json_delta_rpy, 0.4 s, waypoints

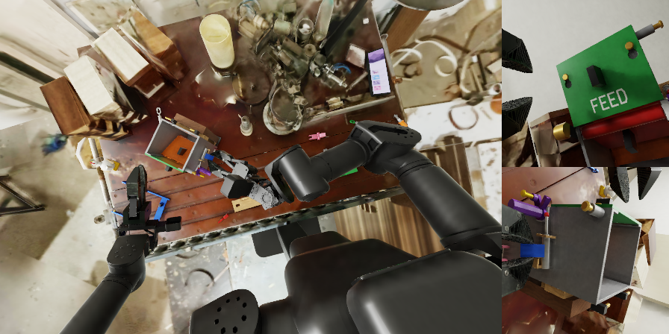R 352 260 151, 60 64 -48, 78 -61 16, 17. L 371 469 215, 92 -35 18, 28 26 -93, 31. Camera 288 136 700, 1 1 -100, -25 -97 -1

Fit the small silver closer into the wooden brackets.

{"right": {"position": {"x": -2.4, "y": -1.5, "z": 7.3}, "rotation": {"roll": 0.0, "pitch": 0.2, "yaw": -0.1}, "grip": 0.15}}
